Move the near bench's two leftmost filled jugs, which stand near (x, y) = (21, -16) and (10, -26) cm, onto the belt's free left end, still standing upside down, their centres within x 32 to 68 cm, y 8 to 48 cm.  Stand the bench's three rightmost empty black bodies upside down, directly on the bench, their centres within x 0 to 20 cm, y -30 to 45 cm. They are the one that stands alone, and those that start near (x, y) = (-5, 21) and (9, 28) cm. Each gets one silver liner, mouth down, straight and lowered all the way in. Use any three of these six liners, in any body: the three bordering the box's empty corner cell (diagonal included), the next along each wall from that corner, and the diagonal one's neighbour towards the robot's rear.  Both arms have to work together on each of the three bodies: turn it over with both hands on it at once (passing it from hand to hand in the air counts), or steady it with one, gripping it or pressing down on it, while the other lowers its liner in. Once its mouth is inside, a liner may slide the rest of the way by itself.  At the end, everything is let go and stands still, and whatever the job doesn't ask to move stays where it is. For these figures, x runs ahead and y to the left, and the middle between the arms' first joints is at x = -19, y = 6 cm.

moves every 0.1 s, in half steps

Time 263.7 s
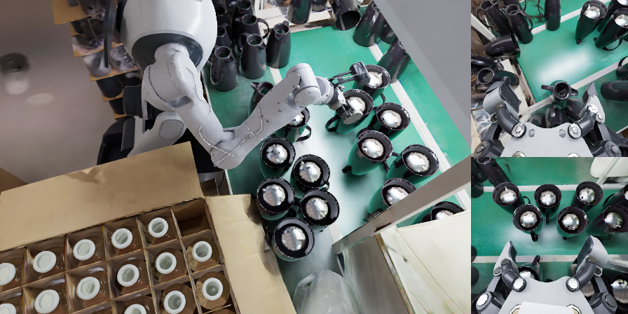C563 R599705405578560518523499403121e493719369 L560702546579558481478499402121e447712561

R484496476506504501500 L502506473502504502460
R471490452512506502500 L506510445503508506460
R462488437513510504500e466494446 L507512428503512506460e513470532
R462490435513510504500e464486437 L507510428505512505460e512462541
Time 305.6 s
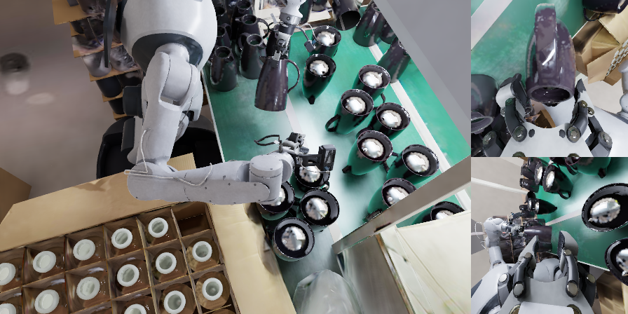C563 R551696368549547573503583445036e446691329 L538717457478578441477437426090e505651555

R498516569524476509500 L510462513461490508490
R498516569524476511500 L510462515461490508490
R498516569522474511500 L510464515463490508490
R498516569522474509500e540458482 L512464514463488508490
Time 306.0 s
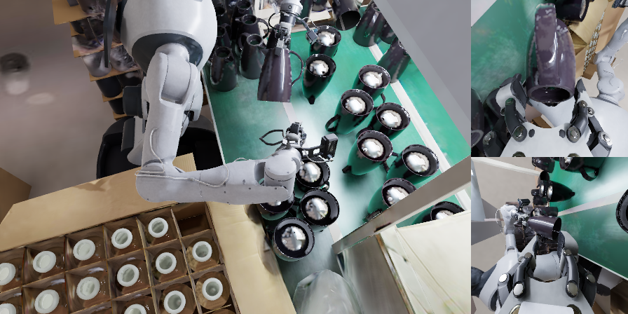C563 R550699383532535588507592461036e452686326 L539709458478557421485418445090e498658564

R498516569522476509500 L512462514461488508490
R496520569522476511500 L513462516461488508490
R496520569522476511500 L513464516463488508490
R496520567518476511500 L513462516463490508490e472544518
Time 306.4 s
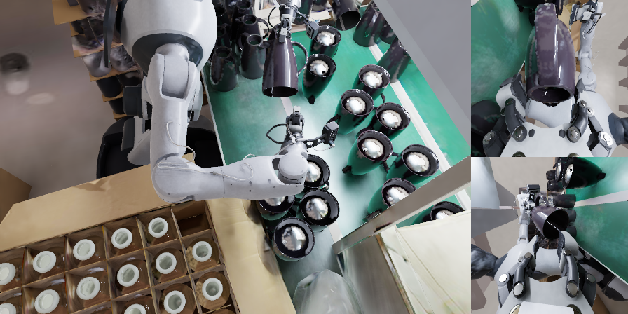C563 R549702396514521597505597478036e463677324 L542701461482532407492405469090e493664569

R495524563514476510500 L515460518463490508490e474544514
R505500584529474506500e556626550 L515460518461490508490
R503496587527476504500 L511464517465490507490
R504494568520484501500 L508472513473492506490
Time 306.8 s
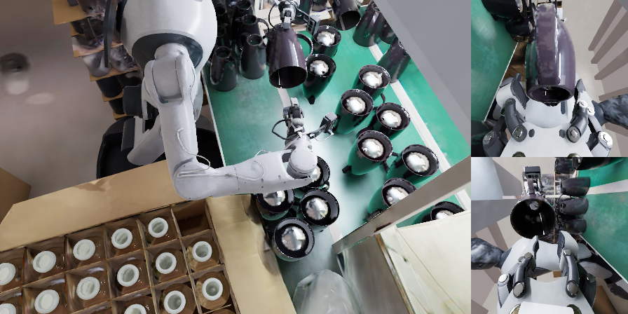C563 R548704410498508600502600492036e472693331 L544692463487507401498400494089e489671571

R503498548514488502500 L508476511478494503490
R502500528509494503500 L505486507488496502490
R501500522504498501500e513502504 L503496504
R499500522502498500500e510496500
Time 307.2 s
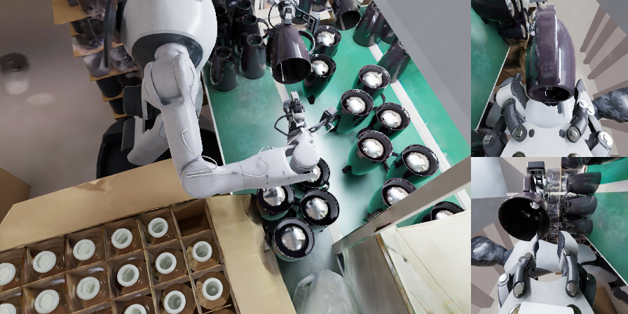C563 R548705416494503600501600497036e475697334 L545690464490499401500400501089e488672571

R495502523502496500500
R499498520
R499500518502498500500
R498498514
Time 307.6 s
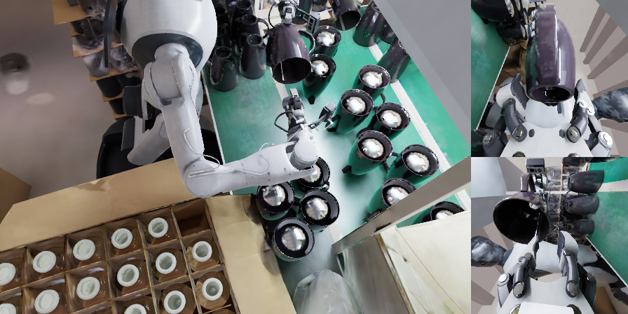C563 R548705419493502600501600498036e477698335 L545690464490499401500400501089e488672571

R498500514502498502500e508494499
R498500514e510492499
R498502512
R499498506
